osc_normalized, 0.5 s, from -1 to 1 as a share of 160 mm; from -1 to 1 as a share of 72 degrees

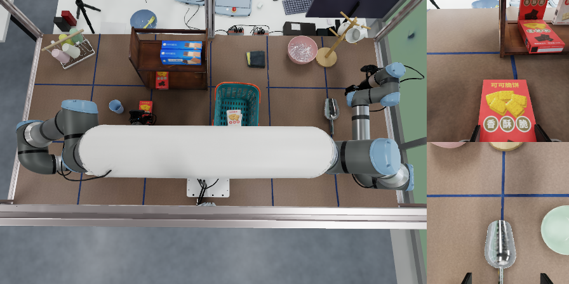R 445 -833 237, 2 13 -99, 0 -99 -13, 87. L 392 423 27, 70 -2 -71, -2 -100 0, 75. Camera -152 -17 1611, 22 -1 -98, 0 -100 1

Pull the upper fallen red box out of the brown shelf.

[0.000, 0.000, 0.000, 0.000, 0.000, 0.000, -0.99, 0.002, 0.000, 0.005, 0.001, -0.005, 0.000, -1.00]
